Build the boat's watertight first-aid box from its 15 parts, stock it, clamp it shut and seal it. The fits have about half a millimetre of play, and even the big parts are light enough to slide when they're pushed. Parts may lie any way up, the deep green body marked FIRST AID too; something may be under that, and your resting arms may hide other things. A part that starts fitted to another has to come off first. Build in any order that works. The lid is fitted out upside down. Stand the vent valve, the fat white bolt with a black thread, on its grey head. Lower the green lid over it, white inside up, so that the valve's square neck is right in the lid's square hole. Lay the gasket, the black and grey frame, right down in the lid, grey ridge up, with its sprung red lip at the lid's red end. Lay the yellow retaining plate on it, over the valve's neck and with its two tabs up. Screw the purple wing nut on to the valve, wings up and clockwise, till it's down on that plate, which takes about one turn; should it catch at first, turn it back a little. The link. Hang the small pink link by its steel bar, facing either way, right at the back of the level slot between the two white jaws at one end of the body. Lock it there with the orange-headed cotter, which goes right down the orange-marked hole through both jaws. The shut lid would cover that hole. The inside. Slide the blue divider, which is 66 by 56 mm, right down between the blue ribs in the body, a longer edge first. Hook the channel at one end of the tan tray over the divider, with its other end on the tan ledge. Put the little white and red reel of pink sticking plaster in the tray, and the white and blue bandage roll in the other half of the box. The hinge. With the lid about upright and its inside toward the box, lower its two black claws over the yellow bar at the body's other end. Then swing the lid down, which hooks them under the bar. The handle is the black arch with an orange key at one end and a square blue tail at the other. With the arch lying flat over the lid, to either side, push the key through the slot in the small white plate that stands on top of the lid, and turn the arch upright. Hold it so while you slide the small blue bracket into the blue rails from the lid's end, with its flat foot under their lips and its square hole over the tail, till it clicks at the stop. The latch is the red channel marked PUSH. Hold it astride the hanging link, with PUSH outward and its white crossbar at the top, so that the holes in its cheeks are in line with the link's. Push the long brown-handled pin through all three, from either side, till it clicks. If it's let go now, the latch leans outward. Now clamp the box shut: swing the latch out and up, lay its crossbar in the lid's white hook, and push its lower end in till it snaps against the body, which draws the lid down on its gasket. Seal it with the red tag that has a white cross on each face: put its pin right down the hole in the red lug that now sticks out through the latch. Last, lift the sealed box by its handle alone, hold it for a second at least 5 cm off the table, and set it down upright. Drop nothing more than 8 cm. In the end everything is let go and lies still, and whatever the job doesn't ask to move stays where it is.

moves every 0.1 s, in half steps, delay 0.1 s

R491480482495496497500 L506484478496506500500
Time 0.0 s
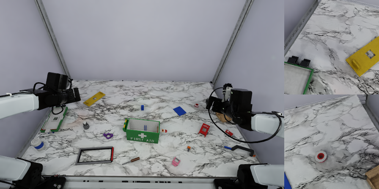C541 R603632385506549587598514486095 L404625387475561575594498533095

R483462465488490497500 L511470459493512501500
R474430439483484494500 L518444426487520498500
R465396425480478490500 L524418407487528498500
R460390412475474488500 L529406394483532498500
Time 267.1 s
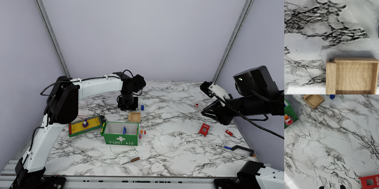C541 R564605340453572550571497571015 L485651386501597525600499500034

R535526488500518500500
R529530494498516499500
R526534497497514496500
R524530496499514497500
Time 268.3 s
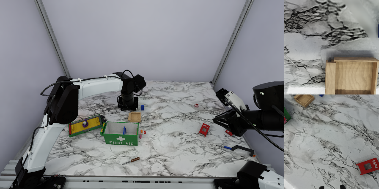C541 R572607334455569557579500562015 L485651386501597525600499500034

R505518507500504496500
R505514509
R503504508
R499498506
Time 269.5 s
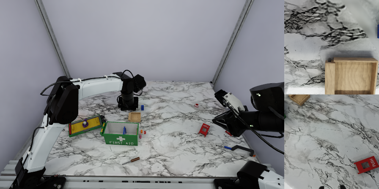C541 R573609335458569558580499560015 L485651386501597525600499500034

L501516507502504501500
L502532514503506499500
L500532513
L497538512
L497540510
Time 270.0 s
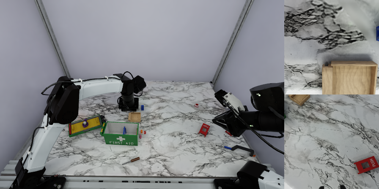C541 R573609335458569558580499560015 L486653387502596526600498499034

L496536509
L494538508
L492536507
L491534509
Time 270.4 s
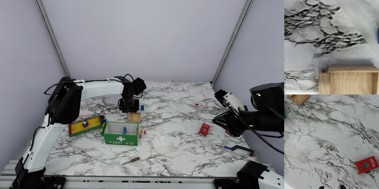C541 R573609335458569558580499560015 L487656388503596527600497498034

L489534508
L489534508496502505500
L486536506496502505500
L485532508496500505500
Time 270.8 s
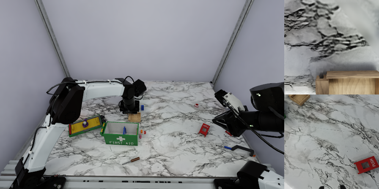C541 R573609335458569558580499560015 L487659388503596527600498498034

L487524509
L488518507
L488516506
L488512506
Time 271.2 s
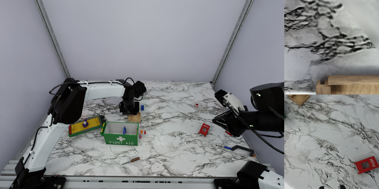C541 R573609335458569558580499560015 L487661389502596526600498498034

L488512506
L488512506
L489512504
L492510503
L496506498
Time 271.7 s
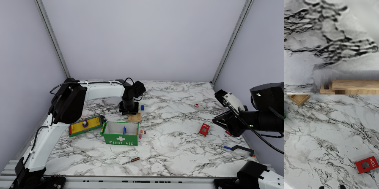C541 R573609335458569558580499560015 L485662389501597526600499498034

hold
hold
hold
hold
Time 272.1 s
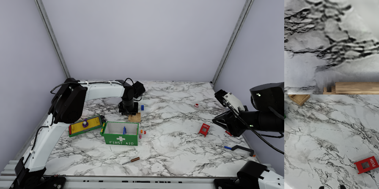C541 R573609335458569558580499560015 L485663389501597525600499498034

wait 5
L502496501
L502496501
L502496501
L502496501
L502496501500500500466
L502496501500500500466
L502496501500500500482
L502496501500500500488
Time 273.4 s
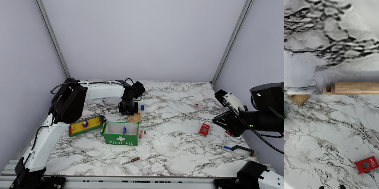C541 R573609335458569558580499560015 L485663389501597525600499498013

L502496501500500500488
L502496501500500500488
L502496501
hold
hold
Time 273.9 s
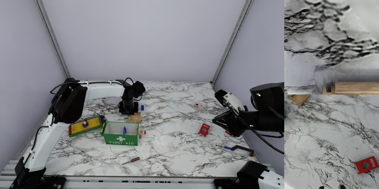C541 R573609335458569558580499560015 L485662389501597525600499498013

hold
hold
R484476510498498504500 L497482496
R468454520498498508500 L495464496497500501490
R438426537498494513500 L494426480495502502490
